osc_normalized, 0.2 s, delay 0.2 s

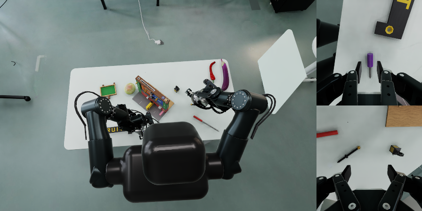R 391 -219 154, 33 1 -94, 66 71 24, 75. L 233 126 51, 0 -1 -100, 97 26 -1, 33. Camera 9 17 1214, 31 -1 -95, -7 -100 -1

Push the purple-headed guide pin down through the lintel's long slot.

[0.000, 0.000, 0.000, 0.000, 0.000, 0.000, -0.72, 0.004, -0.006, -0.034, 0.000, 0.000, 0.000, 0.22]
